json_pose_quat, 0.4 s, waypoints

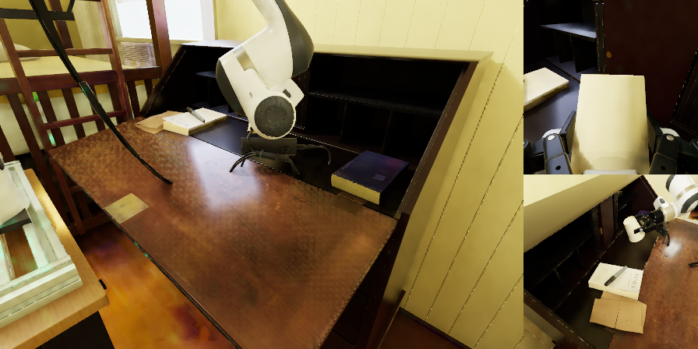R 625 -150 94, 67 71 -22, 73 -69 0, 73. Camera 60 -676 292, 65 60 -47, 69 -73 1
{"arm": {"position": [0.625, -0.150, 0.094], "rotation": [0.247, -0.719, -0.309, -0.572], "gripper": 0.073}}

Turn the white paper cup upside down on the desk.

{"arm": {"position": [0.609, -0.166, 0.068], "rotation": [0.238, -0.733, -0.312, -0.556]}}
